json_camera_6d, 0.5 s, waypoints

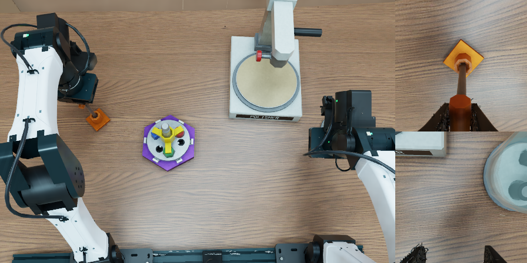R 299 28 818, 3 3 100, 100 3 -3, 42. L -284 -79 841, -1 31 95, 99 14 -4, 14. Camera 903, 1 -33 -94
{"right": {"position": [0.299, 0.028, 0.818], "rotation": [0.027, -0.999, 0.025, 0.999, 0.026, -0.029], "gripper": 0.042}, "left": {"position": [-0.284, -0.079, 0.841], "rotation": [0.140, -0.940, 0.312, 0.990, 0.136, -0.036], "gripper": 0.014}}

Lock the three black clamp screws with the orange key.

{"right": {"position": [0.299, 0.028, 0.818], "rotation": [0.027, -0.999, 0.027, 0.999, 0.027, -0.029], "gripper": 0.042}, "left": {"position": [-0.267, -0.093, 0.778], "rotation": [0.154, -0.941, 0.301, 0.988, 0.149, -0.040], "gripper": 0.000}}
